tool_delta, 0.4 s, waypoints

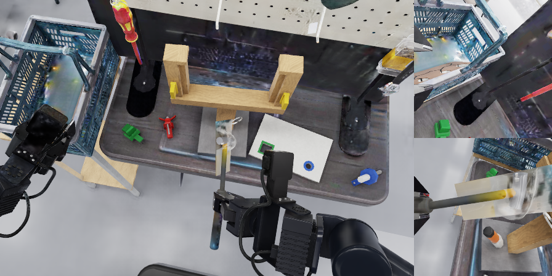R 32 696 110, -47 77 43, 87 48 10, 19. L -303 643 262, 5 60 80, 78 47 -40, 41. Camera 857, 0 94 33, 100 0 0

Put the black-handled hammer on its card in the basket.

R500500500500500500488 L492527483500516531501
